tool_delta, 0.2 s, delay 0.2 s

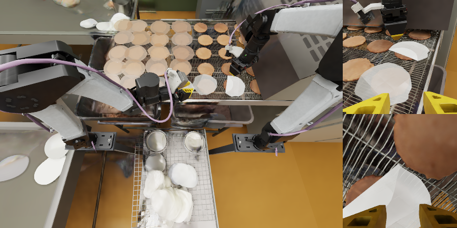R 324 494 414, 1 100 -1, 82 0 57, 28. L 72 431 286, 91 16 37, 38 -1 -93, 28. Camera 926, 0 93 36, 100 0 0

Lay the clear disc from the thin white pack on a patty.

R486486488501501548501 L500500500500500500501
